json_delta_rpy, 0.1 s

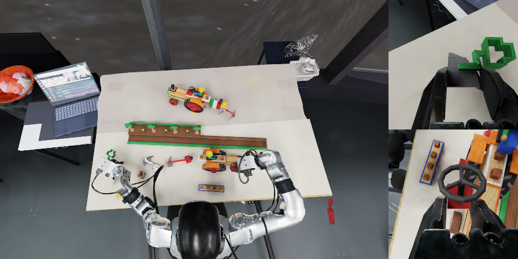R 238 -170 159, -6 64 -77, 98 17 6, 25. L 292 436 69, 44 66 -61, 85 -53 5, 35. Camera 77 4 1031, 37 1 -93, -3 -100 -2

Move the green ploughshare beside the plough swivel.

{"right": {"position": {"x": 9.7, "y": 3.0, "z": 5.0}, "rotation": {"roll": -0.2, "pitch": -0.3, "yaw": -1.5}, "grip": 0.14}, "left": {"position": {"x": -3.9, "y": -4.3, "z": -1.3}, "rotation": {"roll": -0.2, "pitch": 0.0, "yaw": -1.4}, "grip": 0.27}}
